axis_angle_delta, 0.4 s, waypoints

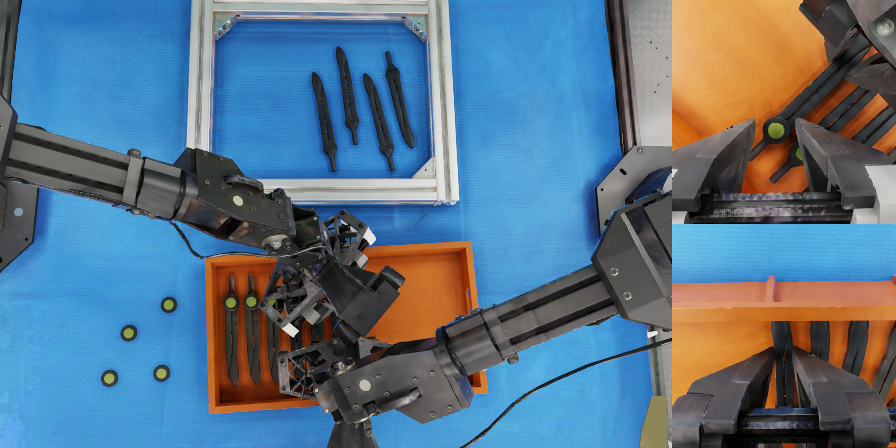R -181 -25 17, 11 0 -99, -7 100 -1, 12. L -104 -20 30, -27 -34 -90, -77 64 -1, 29. Camera -162 16 787, 19 -4 -98, 1 -100 4

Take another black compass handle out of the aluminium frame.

right rotation: -0.94 0.19 -0.30 0.2; gripper: 2.7
left position: 0.8 0.2 4.1; rotation: 0.76 0.57 -0.31 0.2; gripper: 2.8
